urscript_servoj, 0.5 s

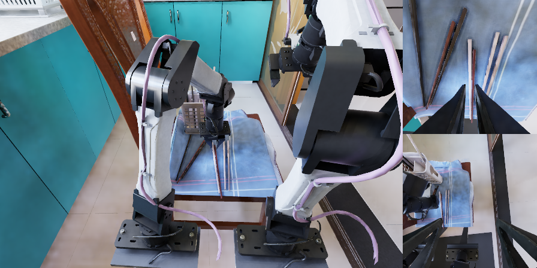R joints -12 74 92 -79 -6 -11, 279 -191 323, 49 0 -87, 1 -100 1, 90. L joints -24 108 71 -48 -3 -31, 324 13 59, 9 1 -100, 12 -99 0, 15. Camera -240 1 556, 78 8 -62, 7 -100 -4
servoj([-0.2108, 1.2995, 1.6004, -1.3714, -0.1004, -0.1935]) # right
rq_move(0) # right
servoj([-0.4189, 1.8901, 1.2339, -0.8389, -0.0511, -0.5388]) # left
rq_move(212) # left

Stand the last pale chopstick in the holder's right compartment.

servoj([-0.4105, 1.8692, 1.2138, -0.8323, -0.0500, -0.5163]) # left
rq_move(209) # left
